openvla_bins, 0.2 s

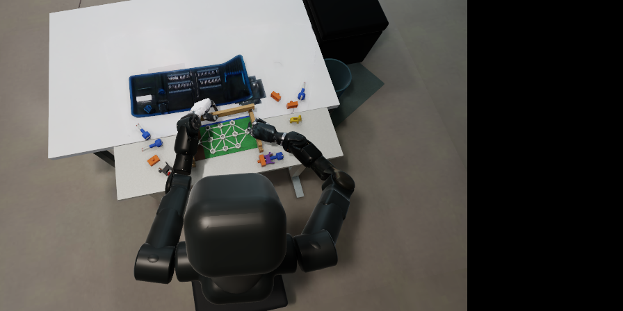R 94 -145 1209, -21 -50 84, -97 20 -13, 36, tips -33 85 168, -36 142 179, -33 94 115, -52 95 113, -70 99 108. L -70 -183 1207, 65 18 74, -12 -93 33, 13, tips 4 93 163, 5 132 174, 14 99 112, 32 102 111, 50 107 111. Camera 1151, -1 -31 -95

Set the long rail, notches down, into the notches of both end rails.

128 128 128 128 128 128 120 128 128 128 128 128 128 128 128 128 128 128 128 128 128 128 127 130 137 128 127 129 0 128 128 128 128 128 128 128 128 128 128 128 128 128 128 128
